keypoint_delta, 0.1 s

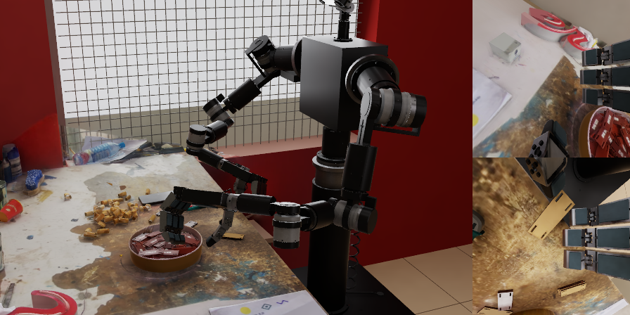R 24 883 1870, -35 90 -24, -37 10 92, 25, tips -113 -66 130, -104 -105 127, -73 -115 126, -50 -132 119. L -109 737 1347, -12 92 -38, -97 -19 -13, 58, tips -112 60 135, -120 128 137, -94 145 136, -70 163 128. Camera 887, 0 34 94, 100 0 0

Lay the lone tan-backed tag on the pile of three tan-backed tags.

R500500500499500503502499495m501502499r501501499 L500500500504500500495499499t499501499i500500500m500500500
